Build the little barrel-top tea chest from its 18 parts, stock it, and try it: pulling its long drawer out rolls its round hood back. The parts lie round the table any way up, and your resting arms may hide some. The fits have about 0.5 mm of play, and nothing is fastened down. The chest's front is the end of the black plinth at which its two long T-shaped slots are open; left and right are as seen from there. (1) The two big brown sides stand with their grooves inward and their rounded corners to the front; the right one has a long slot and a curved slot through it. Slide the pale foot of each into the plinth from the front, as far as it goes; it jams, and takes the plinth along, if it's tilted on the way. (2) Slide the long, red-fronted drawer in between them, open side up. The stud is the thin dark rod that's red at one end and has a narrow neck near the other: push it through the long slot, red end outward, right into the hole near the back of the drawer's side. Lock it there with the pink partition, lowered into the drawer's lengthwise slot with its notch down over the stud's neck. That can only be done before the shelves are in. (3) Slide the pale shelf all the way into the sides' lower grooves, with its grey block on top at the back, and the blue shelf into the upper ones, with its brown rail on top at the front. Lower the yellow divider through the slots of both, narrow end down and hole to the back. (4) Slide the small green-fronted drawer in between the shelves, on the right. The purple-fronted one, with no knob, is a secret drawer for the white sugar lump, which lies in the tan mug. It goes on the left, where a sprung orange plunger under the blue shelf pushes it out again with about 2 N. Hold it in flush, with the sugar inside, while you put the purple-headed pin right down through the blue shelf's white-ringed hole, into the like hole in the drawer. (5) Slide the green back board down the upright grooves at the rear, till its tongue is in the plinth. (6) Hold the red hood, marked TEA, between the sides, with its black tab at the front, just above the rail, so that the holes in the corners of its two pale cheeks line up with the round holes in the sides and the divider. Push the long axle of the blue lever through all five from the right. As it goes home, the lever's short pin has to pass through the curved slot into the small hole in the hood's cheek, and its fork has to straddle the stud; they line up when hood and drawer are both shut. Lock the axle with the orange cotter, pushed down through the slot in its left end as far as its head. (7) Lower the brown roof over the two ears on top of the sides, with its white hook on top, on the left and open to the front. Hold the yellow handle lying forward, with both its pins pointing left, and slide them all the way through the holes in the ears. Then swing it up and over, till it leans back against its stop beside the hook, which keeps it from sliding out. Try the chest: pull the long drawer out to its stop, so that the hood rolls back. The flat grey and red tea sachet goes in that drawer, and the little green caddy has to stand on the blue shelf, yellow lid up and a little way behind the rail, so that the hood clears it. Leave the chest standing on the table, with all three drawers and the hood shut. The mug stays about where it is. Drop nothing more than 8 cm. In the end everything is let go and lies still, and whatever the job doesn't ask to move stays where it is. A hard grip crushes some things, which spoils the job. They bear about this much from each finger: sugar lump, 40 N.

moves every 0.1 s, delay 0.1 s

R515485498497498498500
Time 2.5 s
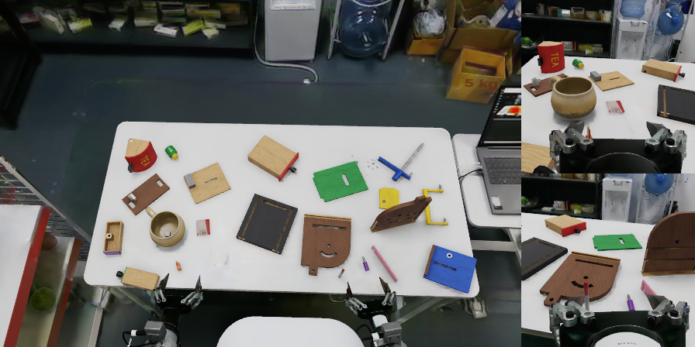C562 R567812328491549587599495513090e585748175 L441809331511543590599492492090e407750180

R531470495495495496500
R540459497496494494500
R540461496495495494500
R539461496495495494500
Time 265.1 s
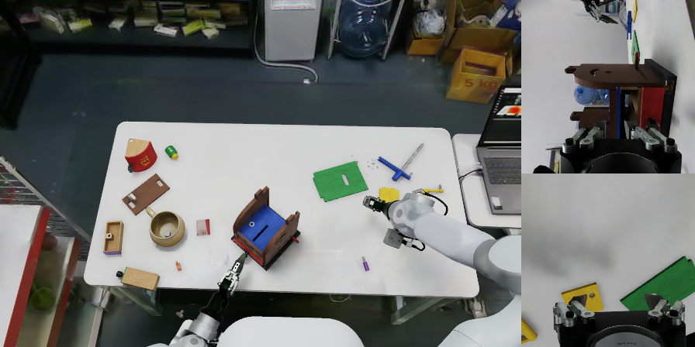C562 R586820388494586550406477527083e612686295 L483811344545500589500600500027e382758246

R524505518501495490500
R514504510500497494500
R511504507500497495500
R512504508500497494500
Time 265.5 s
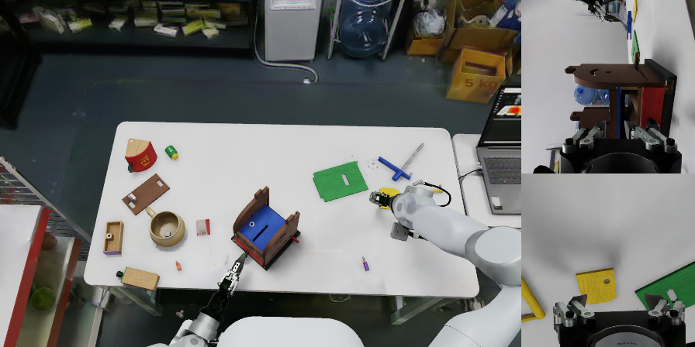C562 R593822394500587550403488521083e608687299 L483811344545500589500600500027e382758246

R513504507500497495500
R511503506500498496500
R510503505500499496500
R507503505500498496500
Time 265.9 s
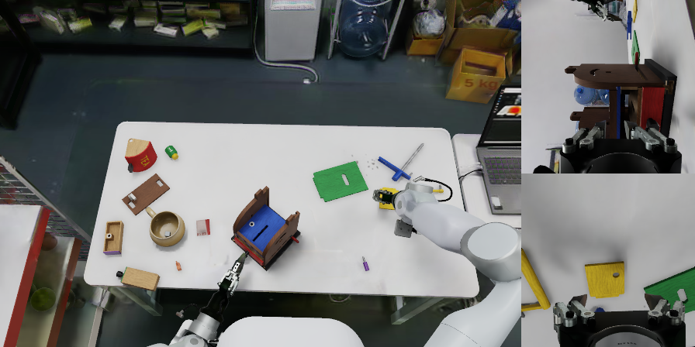C562 R597823397504586550402495517083e606688301 L483811344545500589500600500027e382758246

R508503504500498497500
R508503503500498497500
R508503503500499497500
R504502502
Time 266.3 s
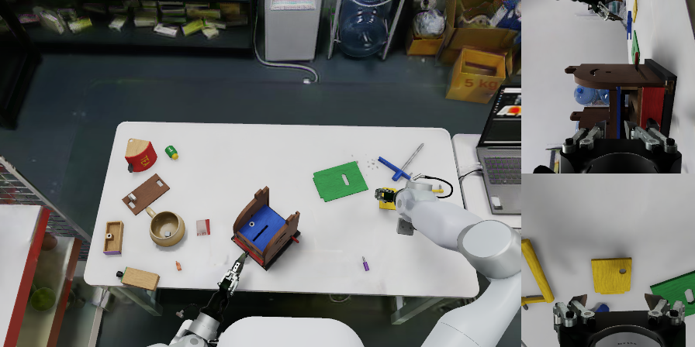C562 R599823398506586551401498515083e605689302 L483811344545500589500600500027e382758246

R503502500
R502502499
R502502499
R502501500
R502501500
hold
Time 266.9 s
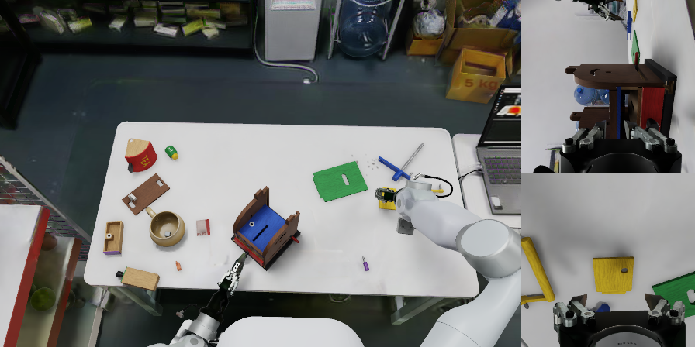C562 R600824399507586551401499514083e604689303 L483811344545500589500600500027e382758246

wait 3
R501509504
R501516508500499500500
R499517509
R500513509
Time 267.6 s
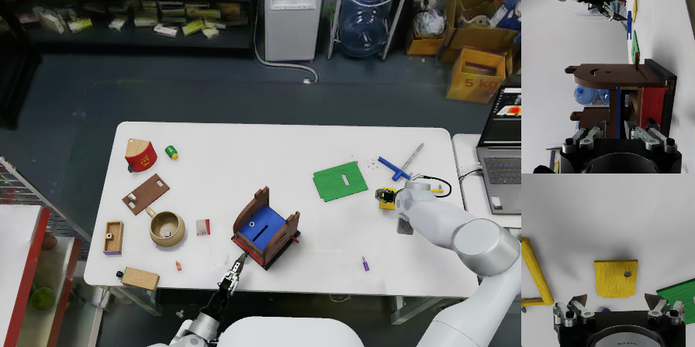C562 R601828400507586550401500513083e603693305 L483811344545500589500600500027e382758246

R499510508
R499508505500499500500
R498506505
R498505505
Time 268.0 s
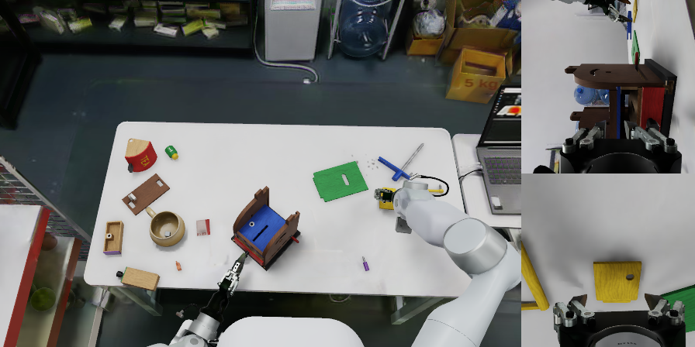C562 R601833403507586550401501512083e600697307 L483811344545500589500600500027e382758246

R498505505
R498503503
R498502502
R498501503
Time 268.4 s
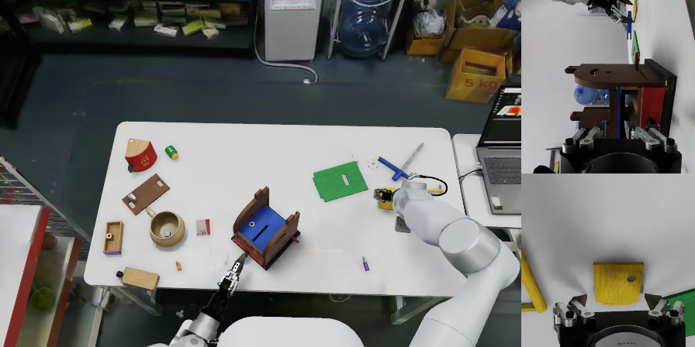C562 R601834404507586550401501512083e599699308 L483811344545500589500600500027e382758246

R497502503
R497502503
R497501502
R498499502
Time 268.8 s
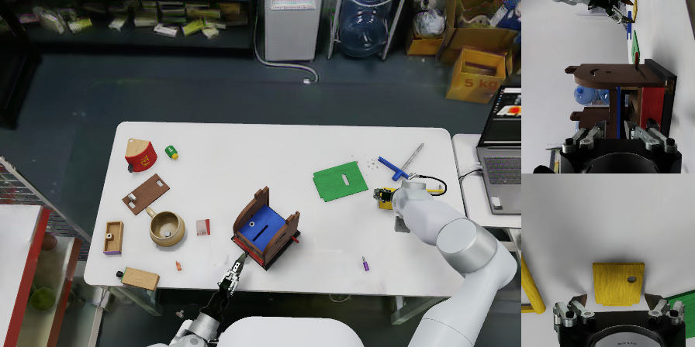C562 R601835404507586550401501512083e598700308 L483811344545500589500600500027e382758246

R498499501500500501460
R497499501500500501460
R499500499500500501460
R500501499500500500460
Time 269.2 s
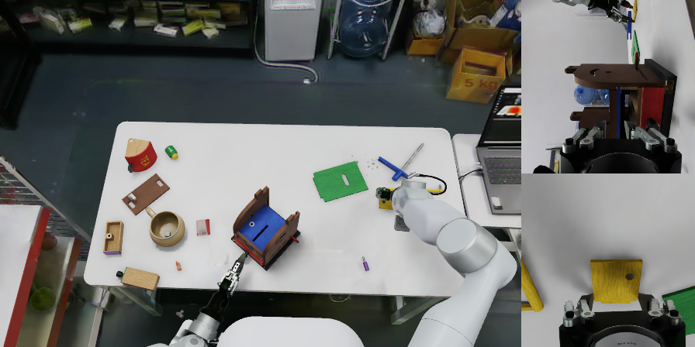C562 R601835405506586551401500512063e598700308 L483811344545500589500600500027e382758246

R500501499500500500460
R500501499500500500460
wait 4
R500488499
R500475499
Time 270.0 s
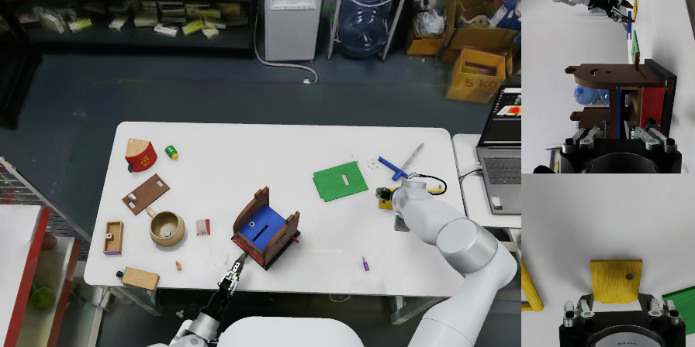C562 R600834404506586550401500512063e599699308 L483811344545500589500600500027e382758246

R501465504
R501463505
R491467499499504504490 Le503504489
R482469495498508508490 Le503504487
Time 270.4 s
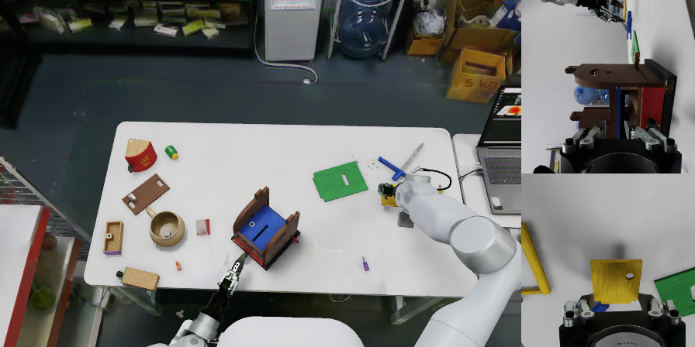C562 R600824403506587549401499513063e602691305 L483811344546500589500600500027e382758246

R475470496498508509490 L498501500
R475470496498507509490
R474469496498508509490e512488488
R476470497498508508490e511490488
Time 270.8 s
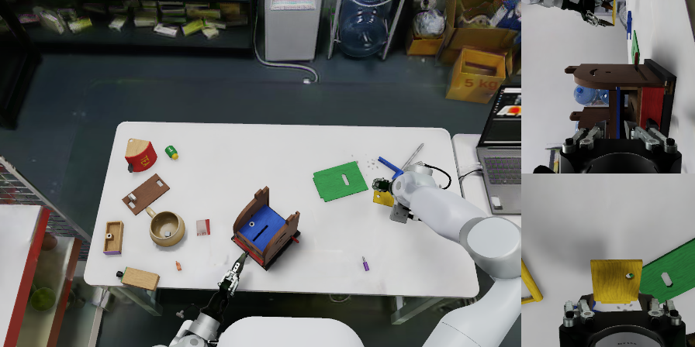C562 R591814399501589545404488526063e605684301 L483811344545500589500600500027e382759243

R475472497498507509490 L485496500500500502500e494494485
R477472497498507509490 L471493500499499504500e485483482
R478472496498508508490 L460492502499498505500
R484480499499505505490 L476493501500499503500
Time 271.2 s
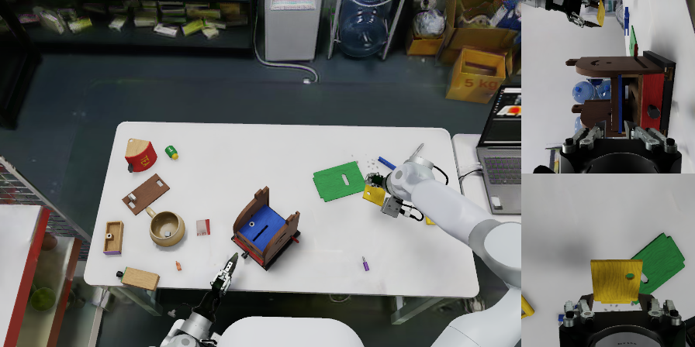C562 R582804396495591541410478537063e609680297 L476809345545502589497600499027e379755240

R484481499499504506490 L477491500500500504500
R482478496498507507490 L472488499499500505500
R478473497498508508490 L464486501499500506500e480470489
R484480500500505506490 L478490500500500504500e489482488
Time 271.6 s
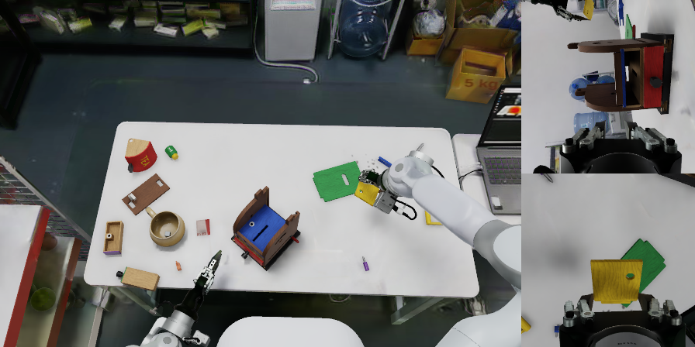C562 R573796393489592538417470548064e610678294 L463805345544506590489599498027e371744239

R486482499500505505490e507500493 L478489499500500505500
R482480495498507507490 L473485498500501506500
R475477496498507509490 L467481500500501507500
R485483499499505506490 L480487500500501504500
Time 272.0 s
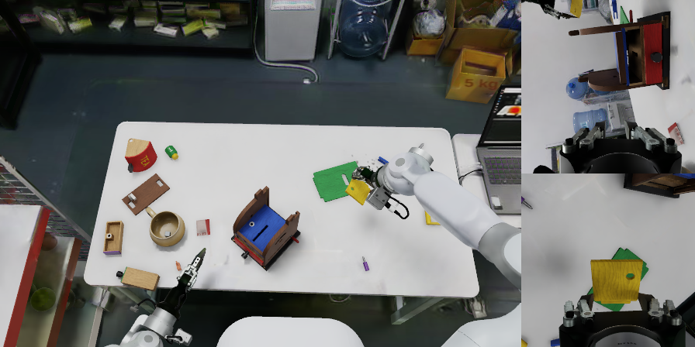C562 R566790391483592536425464556064e612677292 L451799345544510589482598498027e365732237

R485483499499505505490 L482485499500502505500
R482481496498507507490 L477481498499503507500e487462499
R477478496498507508490 L471477500500503508500e487453502
R486484498499505505490 L482484500500502505500
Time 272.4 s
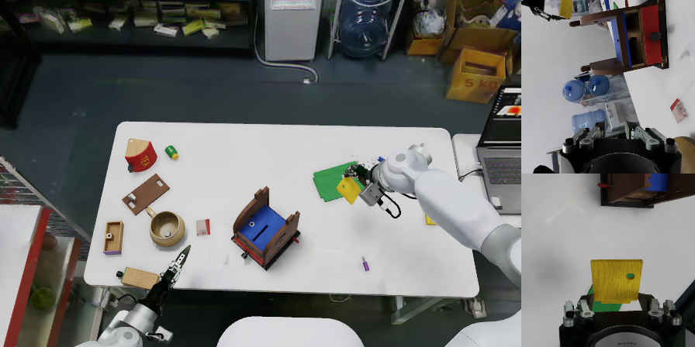C562 R558785388478591534434460564064e613676291 L442792345545514588473596499027e360718238

R485485498499505506490 L485483500500503507500
R482484496498507508490 L481477499500504509500
R478482495498507508490 L476472501500504510500
R485486498499505505490e505504496 L487481500500503506500
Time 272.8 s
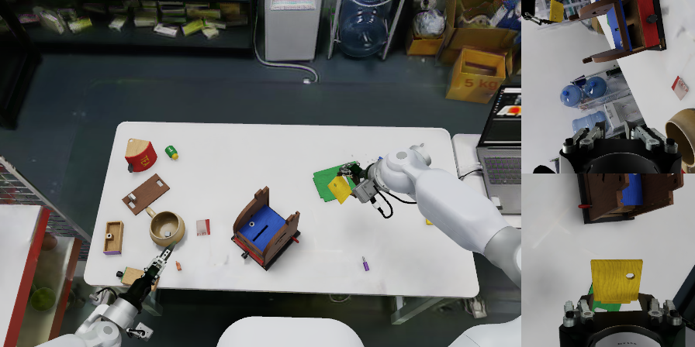C562 R551780386472590534445456571064e615676289 L433784346547519586463593500027e358699242

R484486497499506506490e505506496 L491480500500505508500
R478486494498508509490 L488474500499507511500
R477486492497507508490 L487472502499507512500
R474487492497508509490 L493470504500507513500
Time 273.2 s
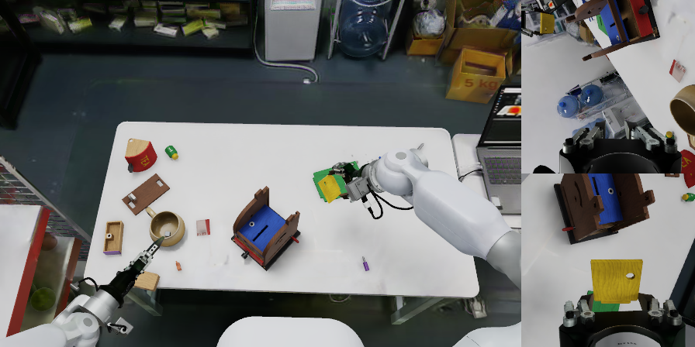C562 R544776384467588534455454577064e616677288 L429776346550525583452588502027e359681246

R470486491496511511490 L496469505499509515500
R479490494498507508490 L499477504500507510500
R478491494498506508490e505510497 L503479505500507510500
R472491491496511511490 L506479504498509514500
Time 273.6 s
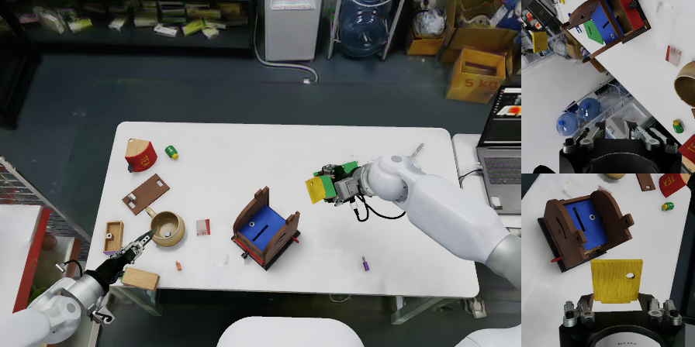C562 R534772380460585534473453584064e617679287 L427766347553536577437578506027e366660249

R477493493498507508490 L505481506501507510500
R477495492498506508490 L509485505500508510500
R471494491496511512490 L513486505498510514500e522469508
R480496493497506508490 L510486506500507510500e517476507
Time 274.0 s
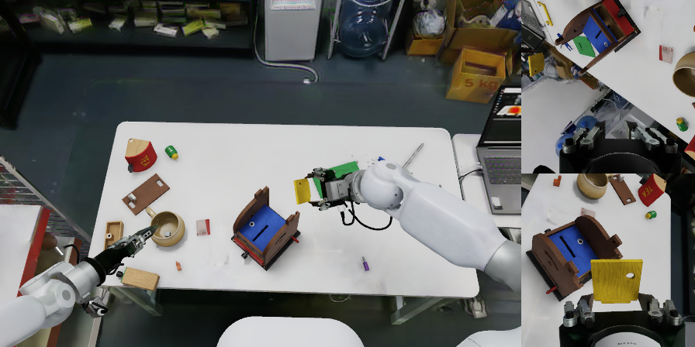C562 R524771377453581536490454588064e618682286 L429760349554545571427567512027e372650249

R480498493498506507490 L514492503500508509500
R472498492497511511490 L517495503498510513500
R478500490497506507490 L513492505499508509500
R479502491497506507490 L516495503499508509500
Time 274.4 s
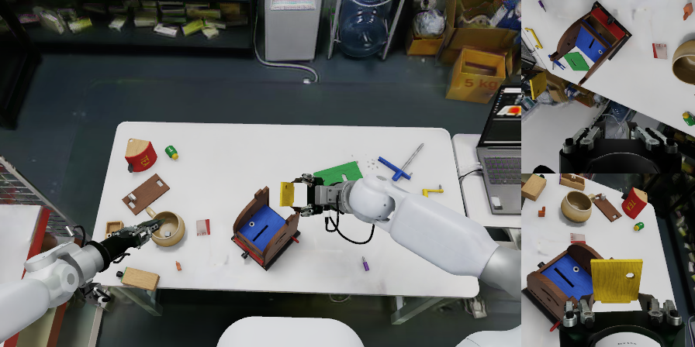C562 R514771373448576538506458591064e619687287 L434756351554554565420556521027e379641252

R471501493496511511490e500520503 L519499503499510513500
R478503491497506508490e500515503 L517497503500508509500
R478503491497506508490 L517500502499508509500
R472504492497510511490 L521503502498510513500
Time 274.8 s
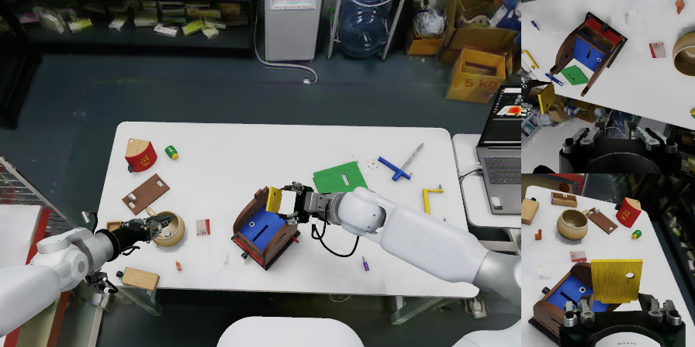C562 R505772371443571541521464591064e619692288 L439755352552562559415544529027e385636255

R477506490497506507490 L518500503499509510500
R478507490496506507490 L519503501499509509500
R472505493497510511490 L521507502499510512500
R477507490497506508490 L518504502500508509500
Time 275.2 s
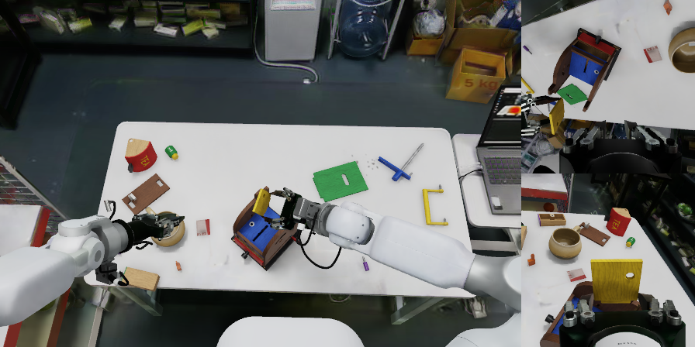C562 R496775368440565546537472588064e617699290 L446756353549571551413531539027e392631261

R477508489497506508490 L518506501499509509500
R473508493497510510490 L521509500499511513500
R477510489496506507490e490514510 L519506501500509510500
R478508491497506508490 L518507499500509508500
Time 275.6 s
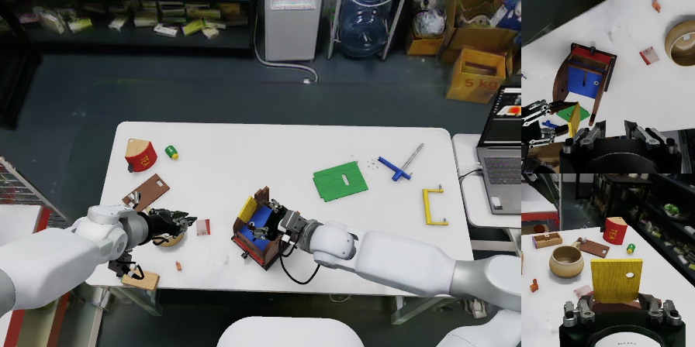C562 R485779363437560550551483585064e613708293 L454758354543578545416517551027e402627269

R479508495497508509490 L517510499499509509500
R477512489496507508490 L518509500499509509500
R487504496499504504490 L511505500500505505500
R489503496499502503490 L509505500500504504500
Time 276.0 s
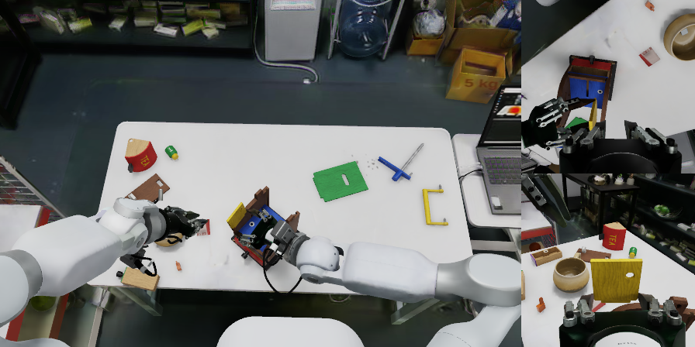C562 R478783361437555554560491580064e610715296 L459761353539582541419510558027e409625273

R489502499499504504490 L509506499500505505500
R488504497498504504490 L510505498500505505500
R491503499499503504490 L508504499500504504500
R493502500499503503490 L507504499500504503500
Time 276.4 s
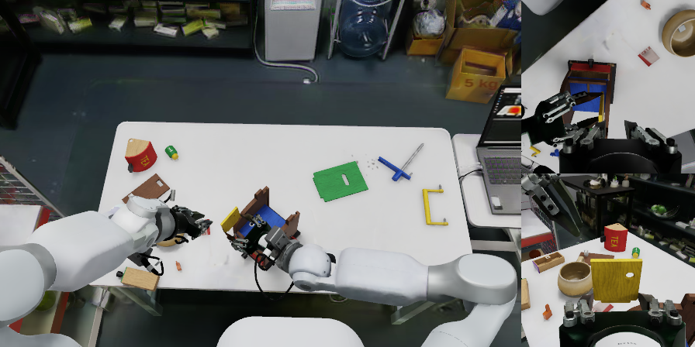C562 R473784359436553556564496577064e607719297 L463763353536585539422504563027e414625276

R494502501499503502490 L506504499500503503500
R493500500500502503490 L506504500500503503500
R494501501500502503490e496512499 L506504499500503503500
R495502501500502502490 L505504499500503503500e499503504
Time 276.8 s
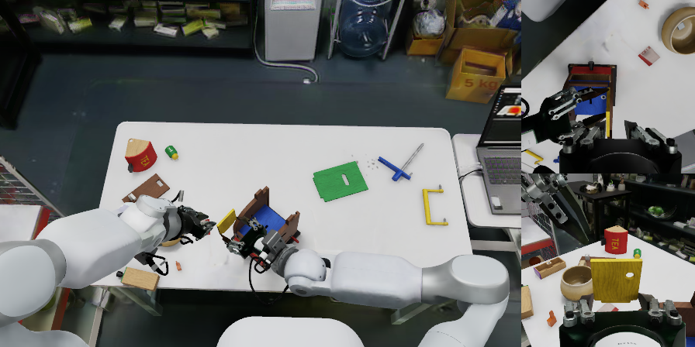C562 R471786358436551557566500575064e605722298 L465764353534586538425501566027e416624277

R497500502 L504502499e496503503
R499498503 L503501500
R500497505
R500498504
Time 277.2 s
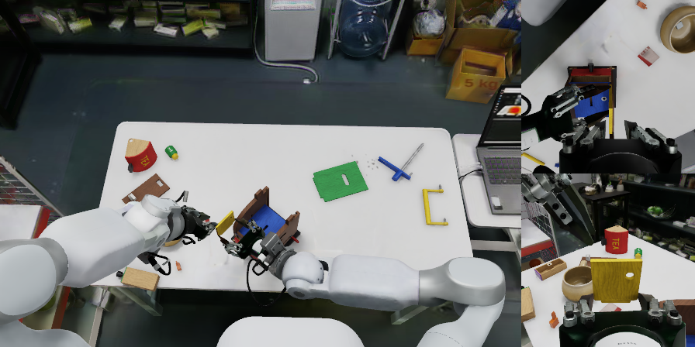C562 R470786358436551558567500574064e605724297 L465764353534586537426500567027e416625278

R500498503
R500499502
hold
hold
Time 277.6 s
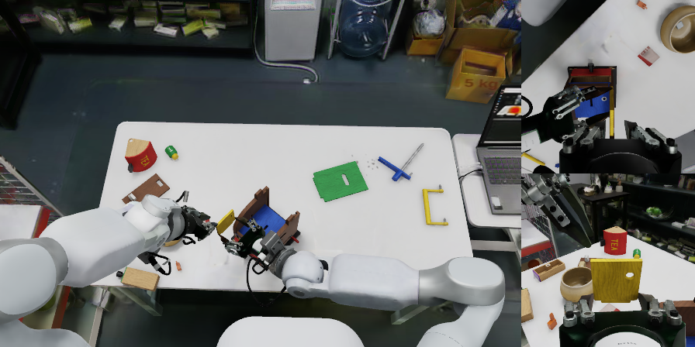C562 R470786358436550558567500574064e605724297 L465764353534587537426500567027e416625279

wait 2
L505509504
L508517507
L507514504
L506512504
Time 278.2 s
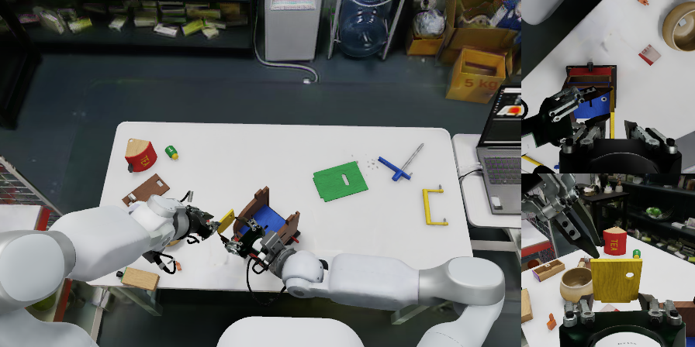C562 R470786359436550558567500574064e605724297 L467769354534587537426500567027e417628283

L506511506e497510513
L506512504e496511513
L505509503
L504508503
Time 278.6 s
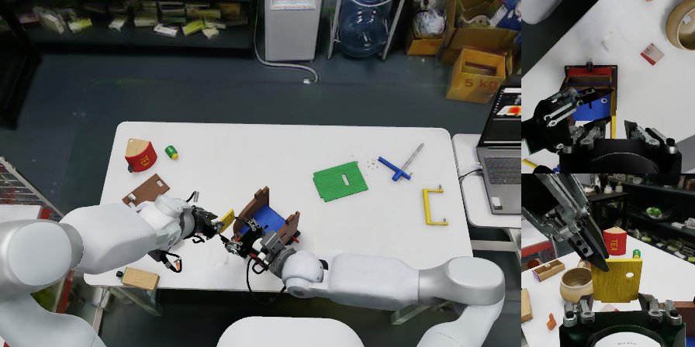C562 R470786359436550558567500574064e605724297 L469773356534587537426500567027e417631288

L503507503
L503505502
L503505502
L503505503
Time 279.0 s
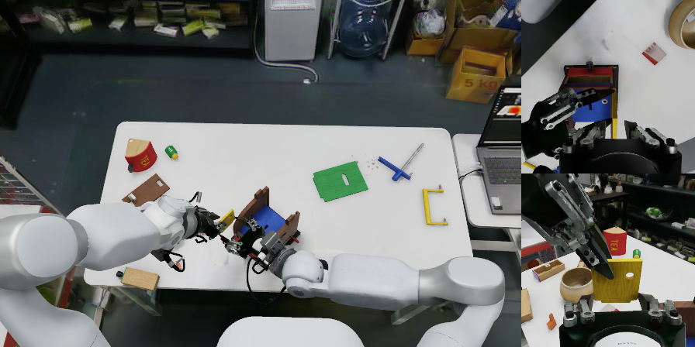C562 R470786359436550558567500574064e605724297 L470775357534587537426500567027e417633291

L503505502e495506505
L502503502e495505503
hold
L501500500499500500473
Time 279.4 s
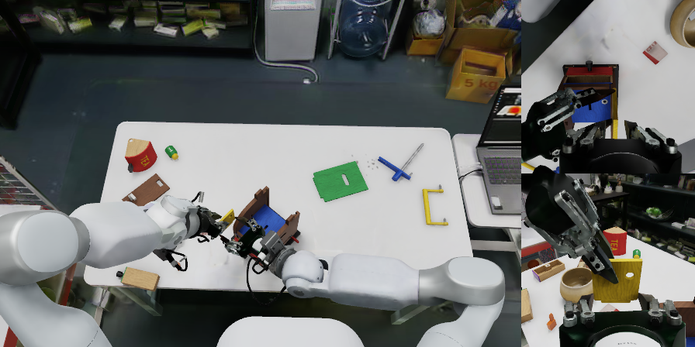C562 R470786359436550558567500574064e605724297 L471777358534587537426500567027e416634292

L500499500499500500473
L501499500500500500484
hold
hold
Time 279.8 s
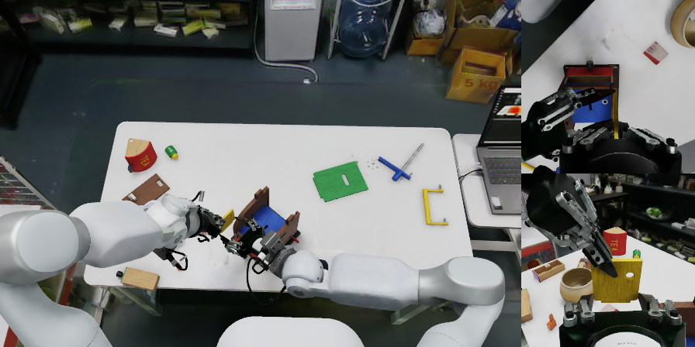C562 R470786359436550558567500574064e605724297 L471777358533587537426500567006e416634292

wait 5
R500500499499500499515
R500500499499500499515
R500500500500500500513
hold
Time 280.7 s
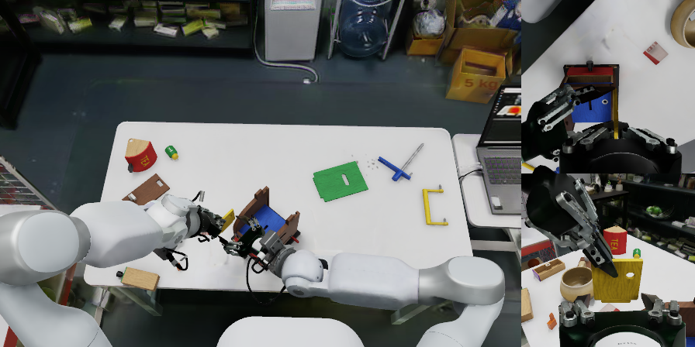C562 R470786359436551558567500574075e605724298 L471777358533587537426500567006e417634292

hold
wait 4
R507495494
R512491490
R512490490
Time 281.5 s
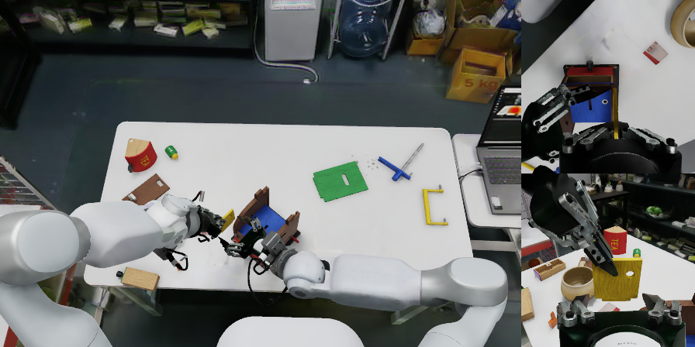C562 R472785357436551558567500574077e606724296 L471777358533587537426500567006e417634292

R507493494
R511491491
R517486486
R512490490
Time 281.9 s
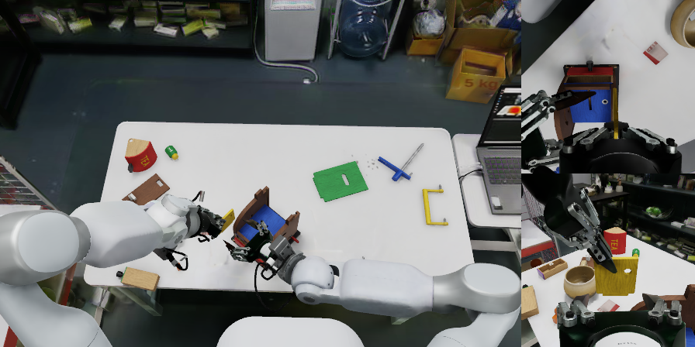C562 R477781352436551558567500574077e611721293 L471777358533587537426500567006e417634292

R503496496
hold
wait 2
R515502498499499494500
R530505496498497488500
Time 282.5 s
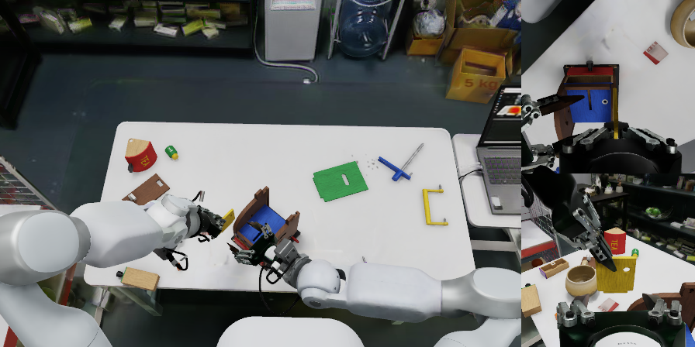C562 R480781350438554557567498575077e614718290 L471777358533587537426500567006e417634292

R526502498499497490500
R526502498499497489500
R531505495498496487500
R525501498499497490500
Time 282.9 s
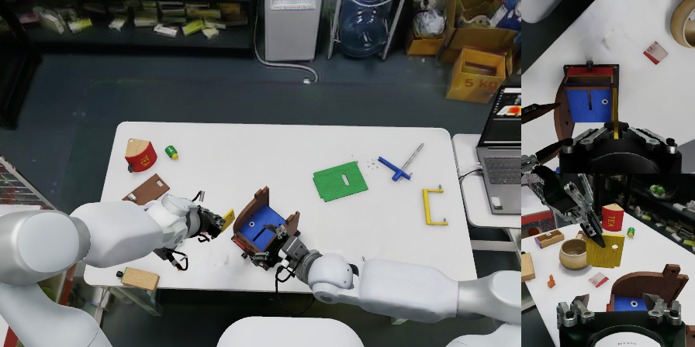C562 R491783349445565552562490578077e618712287 L471777358533587537426500567006e417634292

R525503497498497490500
R531505495498496487500
R526503498499498490500e504474498
R524502497499497490500e502472501
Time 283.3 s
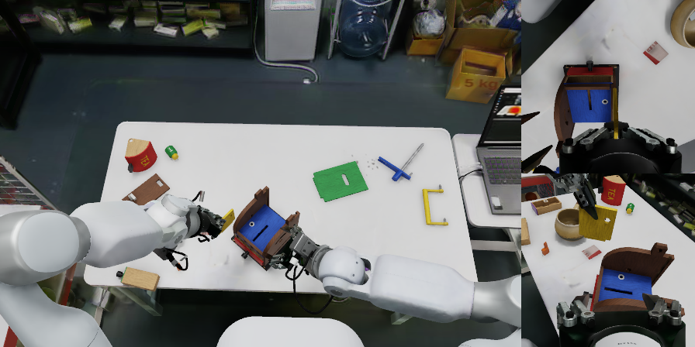C562 R503785347454575548557483581077e622705283 L471777358533587537426500567006e417634292

R528504496498496488500
R526502498499497489500
R514501500500499494500
R511501499499499496500
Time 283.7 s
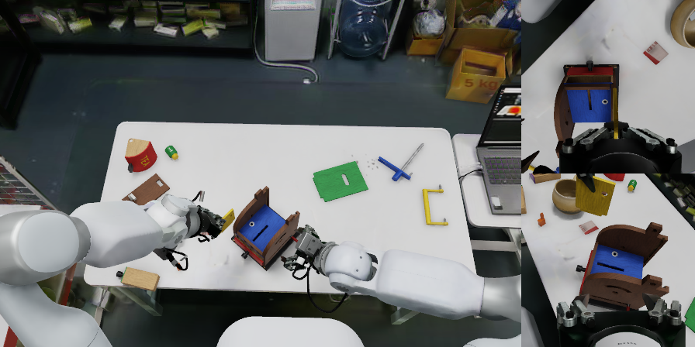C562 R513786345464582544551477583077e622696283 L471777358533587537426500567006e417634292

R513503497499498495500e496475504
R513502499500498494500e494474505
R510502499499499495500
R508501499499499496500
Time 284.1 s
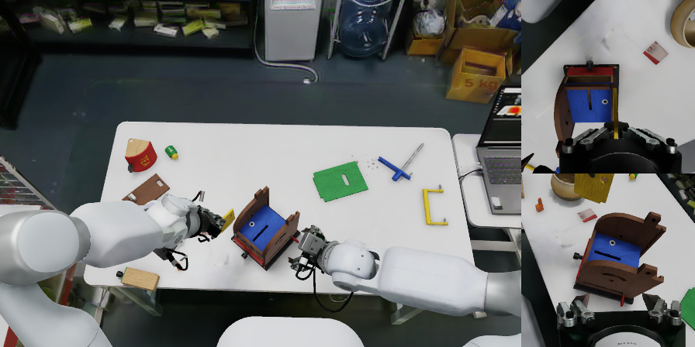C562 R519787344469585542547475585077e621687284 L471777358533587537426500567006e417634292

R507501499499499497500
R507501499500499497500e494480504
R507501499500499497500e492478505
R508501500500499497500
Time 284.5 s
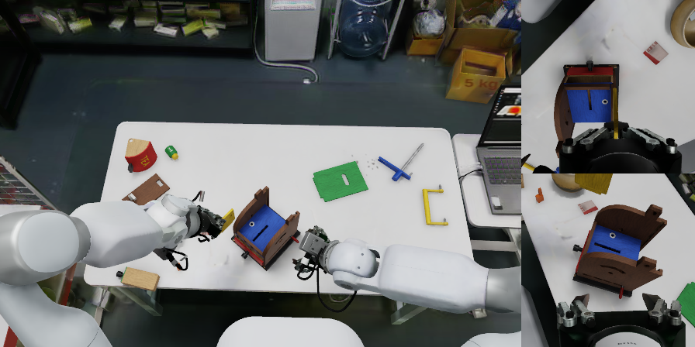C562 R521788344472587541545474585077e620683285 L471777358533587537426500567006e417634292

R504501500
Re497494502
Re497494503
hold
